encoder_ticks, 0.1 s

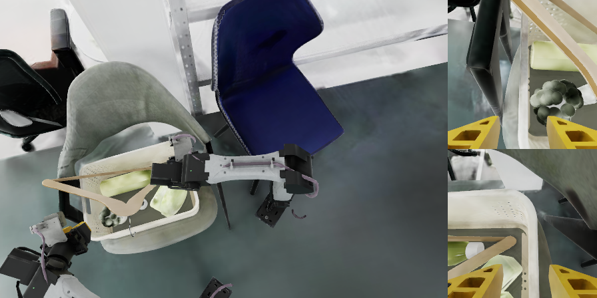R joints 34 90 78 -62 34 70, 326 -119 178, 49 -33 -81, -62 -78 -7, 33. L joints 13 107 93 -50 36 39, 452 236 181, 48 -49 -73, -60 -79 13, 34. Camera 72 18 1046, 18 -26 -95, -81 -58 0
2436,3074,2932,1343,2430,2839,33,2196,3267,3109,1478,2459,2486,34

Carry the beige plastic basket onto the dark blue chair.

2438,3079,2938,1348,2457,2832,34,2194,3271,3103,1478,2476,2489,34
